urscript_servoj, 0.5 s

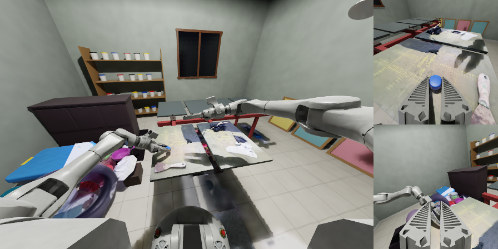R joints 17 -41 -103 -62 90 -7 62, 484 35 291, 7 97 -25, 94 -14 -30, 28. L joints 51 47 20 -91 -20 34 -51, 474 173 35, 44 -62 -65, -81 -58 1, 38. Base. Camera -119 26 590, 86 0 -50, 0 -100 0
servoj([0.2884, -0.7157, -1.8048, -1.0908, 1.5749, -0.1232, 1.0888]) # right
rq_move(195) # right
servoj([0.8868, 0.8144, 0.3495, -1.5908, -0.3423, 0.5998, -0.8834]) # left
rq_move(173) # left
set_base([0.000, 0.000, 0.0000])

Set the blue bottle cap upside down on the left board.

rq_move(196) # right
servoj([0.8577, 0.8078, 0.3835, -1.5640, -0.3166, 0.6012, -0.8905]) # left
rq_move(184) # left
set_base([0.000, 0.000, 0.0005])
